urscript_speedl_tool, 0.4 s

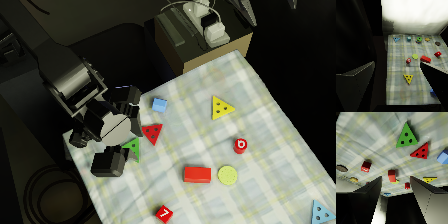R -66 817 298, 46 88 -12, 17 5 98, 50. L 200 646 508, 35 63 -69, -89 -1 -46, 86. Camera 935, 0 91 42, 100 0 0

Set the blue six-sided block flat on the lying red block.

speedl(in_tool([0.175, 0.019, -0.113, 0.15, 0.03, 0.23]), a=5) # right
rq_move(108) # right
speedl(in_tool([0.000, 0.000, 0.000, 0.00, 0.00, 0.00]), a=5) # left
rq_move(0) # left
